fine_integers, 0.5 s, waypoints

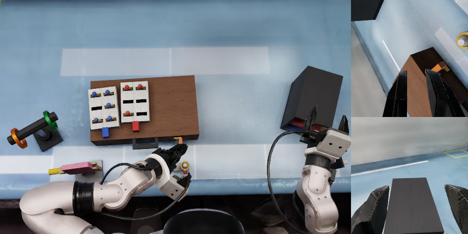R 302 -314 215, 93 -37 -9, -37 -93 1, 60. L 237 18 121, 48 -58 -66, -44 49 -75, 20. Camera 98 33 940, 27 0 -96, 0 -100 0
30171,-31373,21533,21085,-3924,19252,5982,23731,1819,12098,-9274,24653,-11281,2010

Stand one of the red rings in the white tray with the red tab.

30160,-31388,21540,21080,-3920,19247,6012,20036,688,7769,-3250,27603,-5709,2026
